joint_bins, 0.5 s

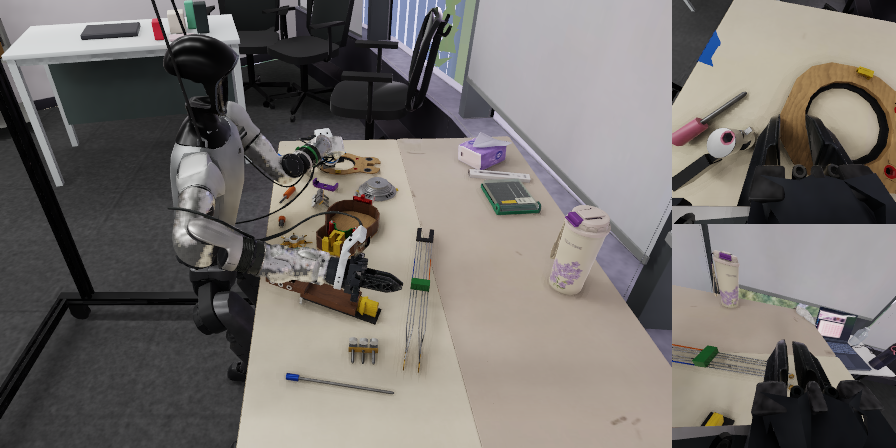R joints -27 -92 45 -5 77 -13 -26, 376 -324 165, 97 -16 -15, -12 -96 24, 8. L joints -56 -2 74 11 0 33 65, 236 386 15, -20 68 -71, 96 28 0, 27. Camera 257 -963 768, 1 81 -59, 100 -2 0

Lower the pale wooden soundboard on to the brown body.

118 129 127 129 127 140 136 150 125 129 128 122 126 135 128 50
